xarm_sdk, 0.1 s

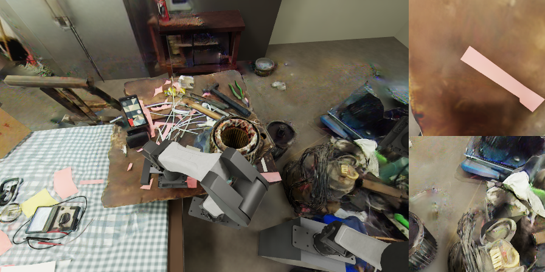R 310 -308 211, 70 -27 -66, -36 -93 1, 46. L 75 327 34, -2 2 -100, 96 28 -2, 38. Camera -122 191 728, 51 15 -84, 27 -96 -1
right.set_servo_cartesian([309.7, -307.9, 210.7, 179.3, -48.9, -20.4])
right.set_gripper_position(533)
left.set_servo_cartesian([74.9, 327.1, 33.7, -179.1, -1.6, 106.2])
left.set_gripper_position(432)

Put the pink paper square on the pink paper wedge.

right.set_servo_cartesian([309.5, -307.7, 210.7, 179.3, -48.9, -20.4])
left.set_servo_cartesian([83.6, 323.7, 86.5, -181.8, -7.4, 95.3])
left.set_gripper_position(407)
